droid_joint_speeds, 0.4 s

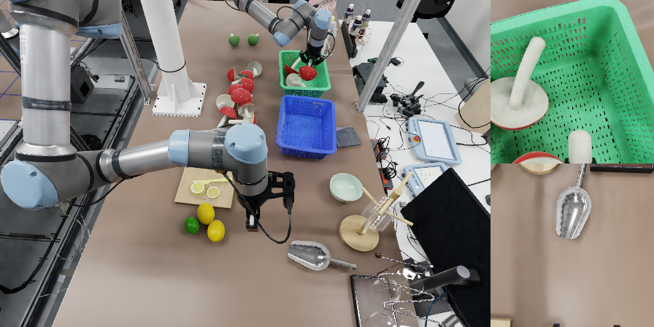R joints 101 -96 110 -107 131 -8, 434 -835 332, 10 -6 -99, -1 -100 5, 52. L joints -49 -155 -54 -84 -112 -122, 699 160 136, 1 24 -97, 97 -25 -6, 19. Camera 420 -1130 1011, -3 57 -82, 100 6 1

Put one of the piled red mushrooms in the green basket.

[0.00, 0.00, 0.00, 0.00, 0.00, 0.00, 0.41, -0.01, -0.02, 0.05, -0.04, 0.01, -0.11, 1.00]
